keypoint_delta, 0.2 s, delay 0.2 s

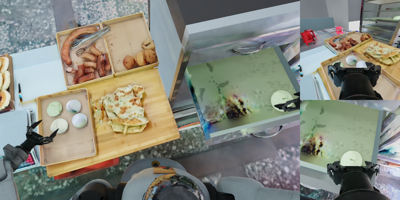R 562 846 276, -15 94 30, 88 -1 48, 102. L -508 1065 219, 38 49 79, 90 0 -43, 101. Camera 1241, 0 95 31, 100 0 0

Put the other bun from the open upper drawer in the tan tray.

R497509502502499502494500498 L506491504506499494500500502
